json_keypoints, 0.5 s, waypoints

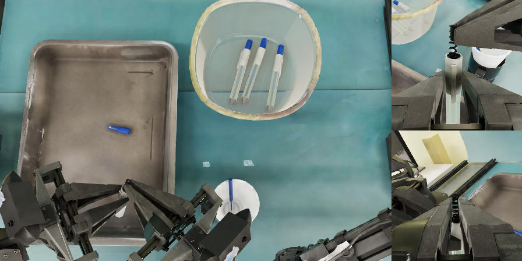R -80 84 215, 69 72 0, 67 -65 -36, 5. L -86 106 176, 41 -85 -34, -88 -46 11, 14. Camera -157 -4 812, 26 0 -97, 1 -100 0
{"right": {"points": [-163.5, -2.0, 214.8, -88.6, 92.6, 219.7, -71.5, 76.1, 210.6]}, "left": {"points": [-134.9, 207.9, 216.5, -100.9, 98.2, 177.9, -71.3, 113.8, 174.3]}}

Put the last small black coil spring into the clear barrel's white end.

{"right": {"points": [-164.1, -2.2, 210.8, -88.0, 91.0, 214.1, -74.5, 78.0, 207.1]}, "left": {"points": [-134.8, 208.0, 216.1, -94.7, 101.6, 176.6, -77.2, 110.8, 174.4]}}
